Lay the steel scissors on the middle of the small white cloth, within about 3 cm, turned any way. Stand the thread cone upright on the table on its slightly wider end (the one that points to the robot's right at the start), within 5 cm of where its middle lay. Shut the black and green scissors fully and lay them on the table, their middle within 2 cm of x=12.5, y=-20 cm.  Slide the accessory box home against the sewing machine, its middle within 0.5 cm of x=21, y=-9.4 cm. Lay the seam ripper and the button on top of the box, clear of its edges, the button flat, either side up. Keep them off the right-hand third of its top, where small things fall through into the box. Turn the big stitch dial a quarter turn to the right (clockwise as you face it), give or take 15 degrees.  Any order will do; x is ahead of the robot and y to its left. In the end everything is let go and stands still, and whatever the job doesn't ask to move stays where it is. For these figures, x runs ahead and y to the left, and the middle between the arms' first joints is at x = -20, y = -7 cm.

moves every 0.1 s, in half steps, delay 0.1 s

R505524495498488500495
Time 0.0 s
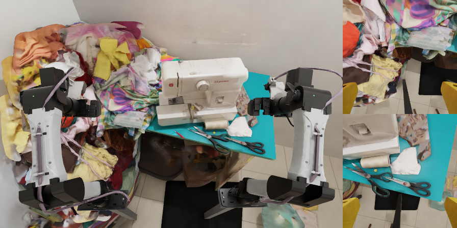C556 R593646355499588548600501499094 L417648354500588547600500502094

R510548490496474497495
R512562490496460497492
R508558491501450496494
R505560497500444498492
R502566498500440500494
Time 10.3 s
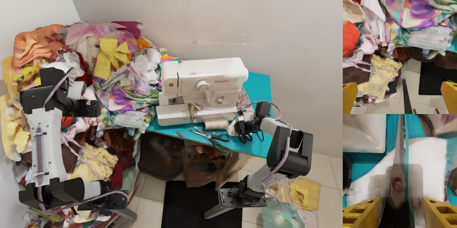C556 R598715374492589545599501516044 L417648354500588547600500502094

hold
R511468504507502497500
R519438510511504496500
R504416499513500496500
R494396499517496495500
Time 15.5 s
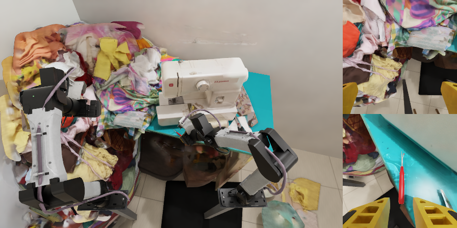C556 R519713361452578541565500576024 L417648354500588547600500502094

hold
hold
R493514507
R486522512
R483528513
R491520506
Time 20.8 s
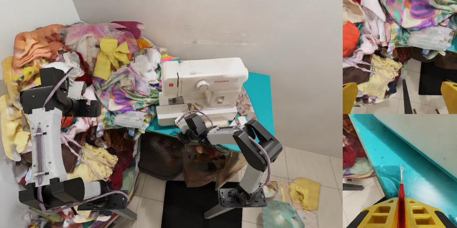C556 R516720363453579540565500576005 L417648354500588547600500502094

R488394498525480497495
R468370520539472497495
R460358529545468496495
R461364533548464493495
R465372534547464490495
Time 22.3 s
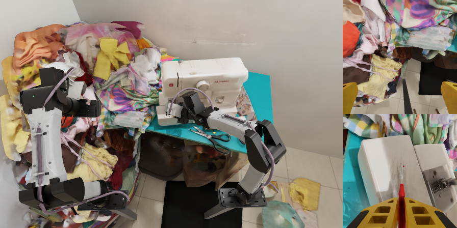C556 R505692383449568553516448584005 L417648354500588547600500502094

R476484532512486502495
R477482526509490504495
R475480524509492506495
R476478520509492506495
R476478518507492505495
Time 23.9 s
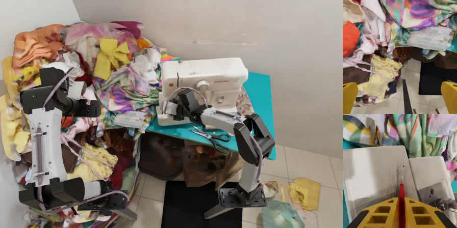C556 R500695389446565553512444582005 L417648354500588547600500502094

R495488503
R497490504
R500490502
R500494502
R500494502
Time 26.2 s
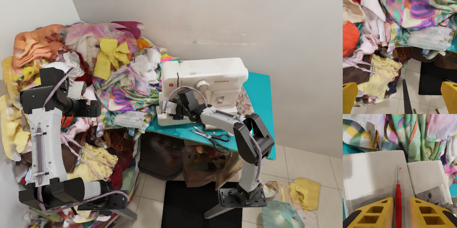C556 R499694389444565552511443582017 L417648354500588547600500502094

hold
R518492491
R536486482496504499500
R547470464
R557458456
R568478452491506496509
R576502451483508495509
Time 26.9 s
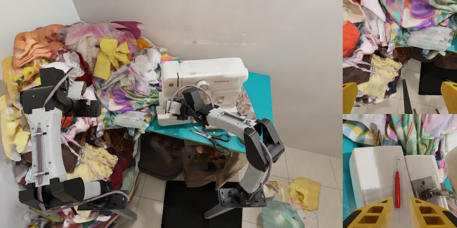C556 R507685384446565554513443581021 L417648354500588547600500502094

R576526451477508492505
R576538451473510491512
R575538449473510493511
R575536447472510495505
R552528461478506498500
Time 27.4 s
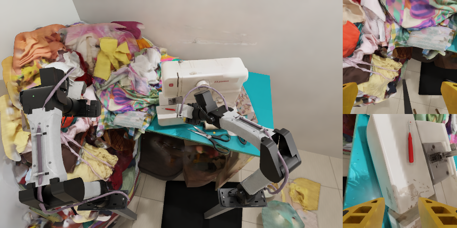C556 R523689375455576548516454587036 L417648354500588547600500502094

R551528459478506498511
R558534452474508497511
R574538445471510494505
R550528461478506498500
R549528458480506498512
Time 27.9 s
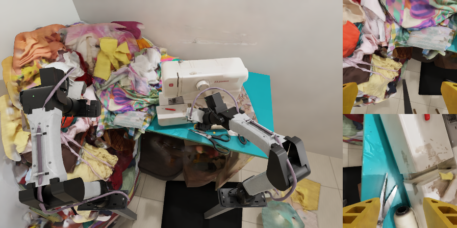C556 R536692369462583541521465591046 L417648354500588547600500502094

R556534452476506498512
R572540442471508494505
R547530458478504498500
R545528456480502498511
R552532449476502496511
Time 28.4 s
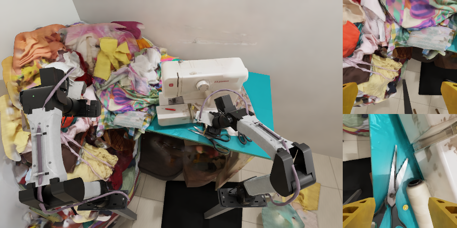C556 R547695362467589533527475593063 L417648354500588547600500502094

R570536440471506494505
R545528458480502496500
R545528458480502498511
R552532449476502498511
R566536441472504495505
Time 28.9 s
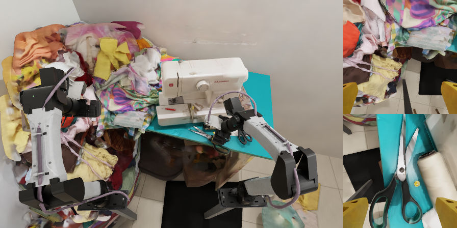C556 R560699355474594522534487593079 L417648354500588547600500502094

R543528455480500498500
R534530460482498499509
R532534459480500500509
R535538456478500500505
R530538461478500500500
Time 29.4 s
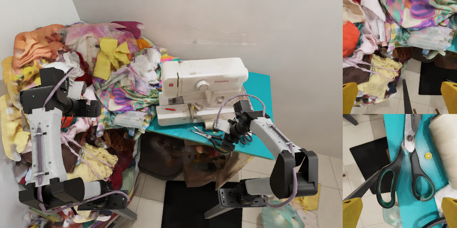C556 R570702349478597514538495592088 L417648354500588547600500502094

R521536463480498500500
R510538471484496501500
R500540478486496501500
R495540483487496502500
R494538489492496500500
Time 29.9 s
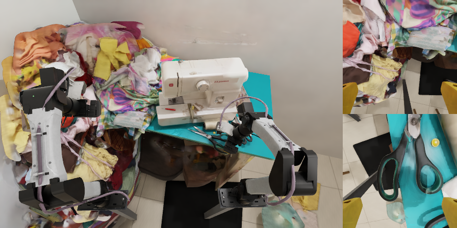C556 R572705348479597511538498592088 L417648354500588547600500502094

R492538488492496500500
R492538486490496500500
R493534482488496500500
R494530480488496500500
R495526481490496500500
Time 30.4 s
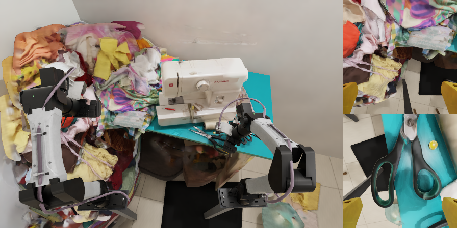C556 R572707350479597512538496592088 L417648354500588547600500502094

R496526479490498500500
R496526479488498500500
R496524479488496500500
R497518483490498500500
R498512487494498501500
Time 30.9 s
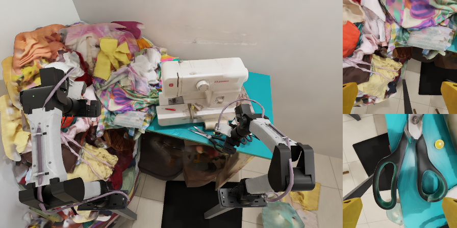C556 R571709348479597509537500593088 L417648354500588547600500502094

R498506491
R499502496
hold
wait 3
R494514501500502500500
R491526502
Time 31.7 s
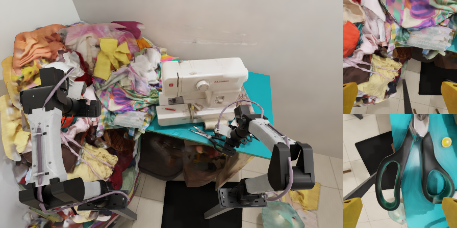C556 R571710347479597508537501593088 L417648354500588547600500502094

R492528500
R494524501500506500500
R495520505502506500500
R495520503500506500500
R495518503
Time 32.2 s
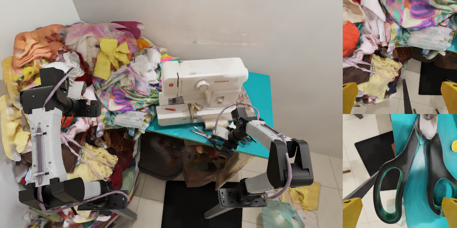C556 R570716347478597507536501593088 L417648354500588547600500502094

R495516503
R497516506
R497518504
R499514504
R500508502
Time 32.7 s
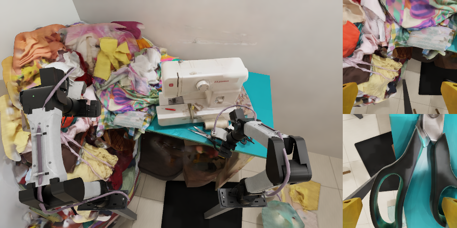C556 R569719347478597507537502593088 L417648354500588547600500502094

R499502504
hold
R501500504
R501500504
hold
hold
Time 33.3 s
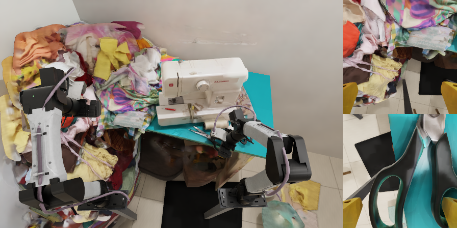C556 R569719348478597507538502593088 L417648354500588547600500502094

hold
hold
R502500502502500500487
R502500502502500500487
R503498505502494500483
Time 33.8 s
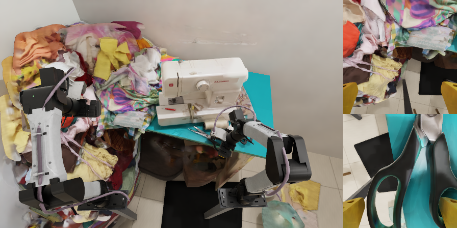C556 R569719348478597508539501592076 L417648354500588547600500502094

R506496509502490500489
R510494514502484500495
R509492518504482501500
R511492518504476501484
R511494516502468502484
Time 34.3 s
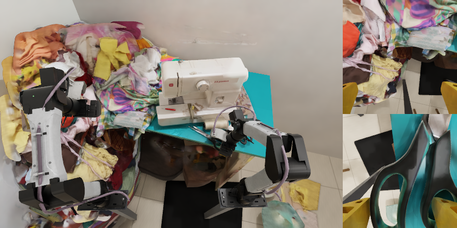C556 R570720348479598506532501595058 L417648354500588547600500502094

R507494516502474502460
R503494515504482503460
R502494511504490503460
R502494511502494502460
R500494508
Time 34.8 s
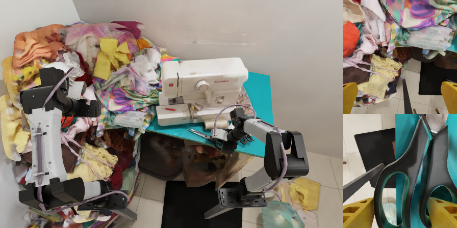C556 R570720349479598504522501598056 L417648354500588547600500502094

R502494511
R502494511
R500494508
R499494506
R497494506
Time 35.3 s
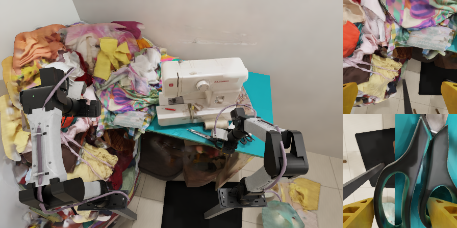C556 R571720349478598503520502598056 L417648354500588547600500502094

R497494506
R497494506
R497496504
R498496502
hold
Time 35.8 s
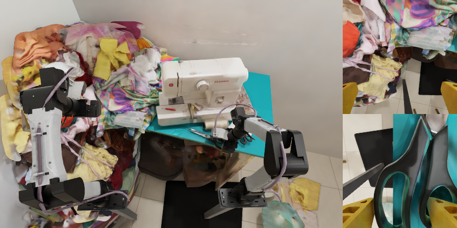C556 R571719350478597503520501598056 L417648354500588547600500502094

hold
R493480495504498503490 L521518506502512498492
R488462490506498503490 L542538514505522495492
R468464496506496501490 L559554519507532493485
R449474509506496501490 L570554519510538490489
R449488511 L557538513510534492494
R443494512500500500490 L559538511510536492488
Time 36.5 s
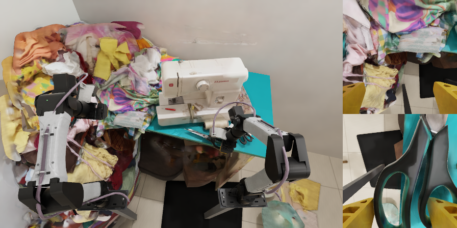C556 R565715348477597503517501599056 L425658359510586550599497486077

R432498516498500500490 L564540518512538490489
R438500517 L559536511510534492495
R442502517500502498490 L559542511506534491489
R441502519 L560546517508536491489
R441502519502502498490 L558548517506534491494
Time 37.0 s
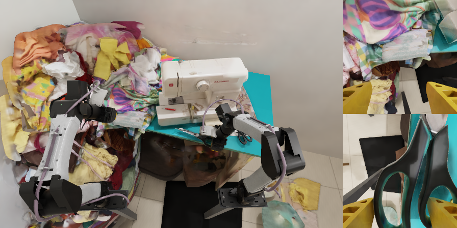C556 R553715351476597501514502599056 L434666364523581554594495466056

R459514513 L562556516504538491488
R476526508501504496490 L568560519506540489488
R489528504499504496490 L559552513504534491494
R495524503499504494490 L561552510504536491489
R497520504 L566552517508540489489
